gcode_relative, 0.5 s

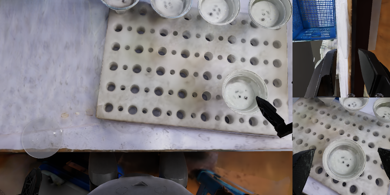R 228 -281 251, 74 30 -60, 37 -93 -2, 82. L 52 287 10, 98 -18 -10, -10 2 -99, 28. Camera 143 5 701, 17 -4 -98, -1 -100 4

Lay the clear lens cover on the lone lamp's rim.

T2 G91 G1 X12.0 Y-0.4 Z-1.8 A0.0 B0.2 C0.3 S28.0
